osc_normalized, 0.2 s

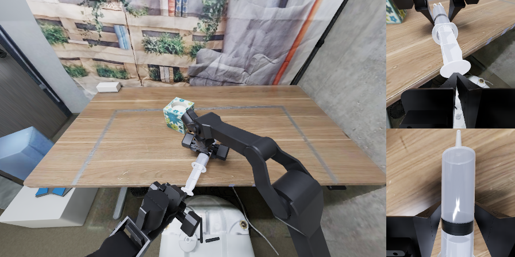R 442 -28 25, 27 -13 -95, -42 -91 0, 43. L 257 61 32, 65 -48 -58, -60 -80 0, 0. Camera 95 23 554, 68 1 -73, 0 -100 -1

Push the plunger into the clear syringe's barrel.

[0.000, 0.000, 0.000, 0.000, 0.000, 0.000, 1.00, 0.114, -0.058, -0.002, 0.000, 0.000, 0.000, 1.00]
